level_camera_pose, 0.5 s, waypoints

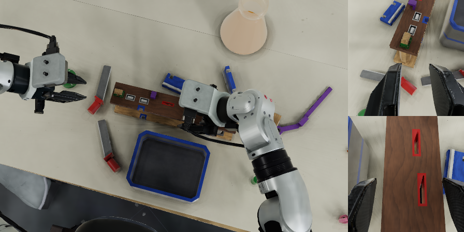R 23 849 233, -68 71 17, 24 0 97, 58. L -172 775 254, 76 65 2, 4 -2 -100, 24. Camera 918, 0 97 25, 100 0 0
R506712308432571517524500597058 L457694314576565502504498400024

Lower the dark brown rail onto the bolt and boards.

R510708307432571517525501597058
